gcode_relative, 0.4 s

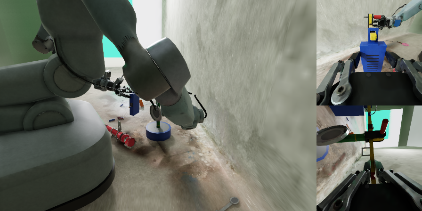R 424 -34 280, 41 91 0, 0 0 100, 12. L 291 189 235, 50 -83 -24, -85 -52 1, 67. Camera -104 -749 558, 49 79 -36, 85 -52 0

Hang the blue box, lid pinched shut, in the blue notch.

T1 G91 G1 X0.0 Y0.0 Z0.0 A0.0 B0.0 C0.0 S0.0
T2 G91 G1 X6.1 Y-9.1 Z-0.1 A-0.5 B-0.3 C-0.2 S26.1
